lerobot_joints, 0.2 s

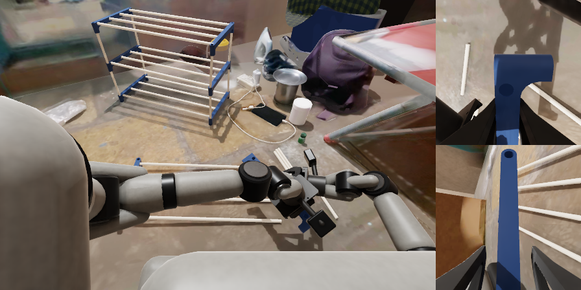R joints 15 33 8 -110 70 67 -29, 441 -121 200, 34 89 -30, 15 -37 -92, 44. L joints -33 21 -76 -109 -48 13 -59, 344 -164 206, 4 -43 -90, -45 80 -40, 20. Torso joints 11. Base. Camera 65 60 747, 69 -1 -72, 0 -100 1
{"right_j1.pos": 15.2, "right_j2.pos": 32.9, "right_j3.pos": 8.2, "right_j4.pos": -110.4, "right_j5.pos": 70.0, "right_j6.pos": 67.3, "right_j7.pos": -28.9, "right_grip.pos": 49, "left_j1.pos": -32.7, "left_j2.pos": 20.9, "left_j3.pos": -76.5, "left_j4.pos": -108.8, "left_j5.pos": -48.1, "left_j6.pos": 13.2, "left_j7.pos": -59.0, "left_grip.pos": 22, "t1.pos": 11.1, "forward.pos": 0.0, "left.pos": 0.0, "turn_left.pos": 0.0}

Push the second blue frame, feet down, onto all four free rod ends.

{"right_j1.pos": 15.1, "right_j2.pos": 33.0, "right_j3.pos": 8.2, "right_j4.pos": -110.4, "right_j5.pos": 70.0, "right_j6.pos": 67.3, "right_j7.pos": -28.7, "right_grip.pos": 50, "left_j1.pos": -32.7, "left_j2.pos": 20.9, "left_j3.pos": -76.5, "left_j4.pos": -108.8, "left_j5.pos": -48.1, "left_j6.pos": 13.2, "left_j7.pos": -59.0, "left_grip.pos": 0, "t1.pos": 11.1, "forward.pos": 0.0, "left.pos": 0.0, "turn_left.pos": 0.0}
